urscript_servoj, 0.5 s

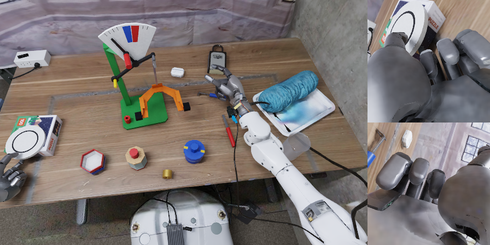R joints -49 -30 -22 -78 34 15 -2, 661 -176 155, 48 87 9, -81 41 41, 95, tips -58 -112 236, -58 -226 234, -14 -136 142, 7 -136 145, 23 -142 130. L joints 75 37 -37 -88 -91 57 27, 456 538 60, 89 -44 -9, -6 8 -100, 29, tips -36 145 230, -37 185 232, -12 139 144, 10 141 147, 28 145 133. Camera 98 -4 788, 50 -7 -86, -13 -99 0
servoj([-0.8513, -0.5158, -0.3811, -1.3654, 0.5948, 0.2569, -0.0280]) # right
rq_move(0) # right
set_thumb([-0.058, -0.112, 0.236]) # right
set_index([-0.058, -0.226, 0.234]) # right
set_middle([-0.014, -0.136, 0.142]) # right
set_ring([0.007, -0.136, 0.145]) # right
set_little([0.023, -0.142, 0.130]) # right
servoj([1.3123, 0.6521, -0.6420, -1.5441, -1.5865, 0.9866, 0.4760]) # left
rq_move(177) # left
set_thumb([-0.036, 0.145, 0.230]) # left
set_index([-0.037, 0.185, 0.232]) # left
set_middle([-0.012, 0.139, 0.144]) # left
set_ring([0.010, 0.141, 0.147]) # left
set_little([0.028, 0.145, 0.133]) # left

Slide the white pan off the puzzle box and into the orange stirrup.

servoj([1.2871, 0.6546, -0.6209, -1.5296, -1.5843, 0.9804, 0.4831]) # left
rq_move(255) # left
set_thumb([-0.032, 0.155, 0.226]) # left
set_index([-0.033, 0.172, 0.227]) # left
